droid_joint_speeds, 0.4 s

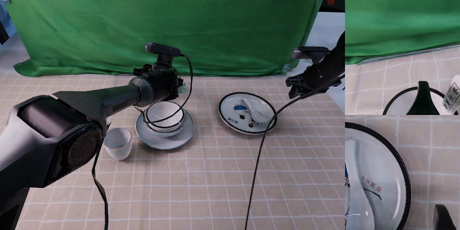R joints -11 124 -105 2 52 -14, 506 -357 101, 33 3 -94, 6 -100 -1, 29. L joints -35 133 -106 72 39 -74, 572 74 106, 84 15 -51, 2 -97 -26, 42. Camera 14 31 518, 68 -2 -73, 1 -100 3

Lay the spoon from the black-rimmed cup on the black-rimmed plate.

[-0.12, 0.03, -0.15, -0.01, 0.12, 0.02, 0.70, 0.00, 0.00, -0.01, -0.02, 0.00, 0.02, 1.00]
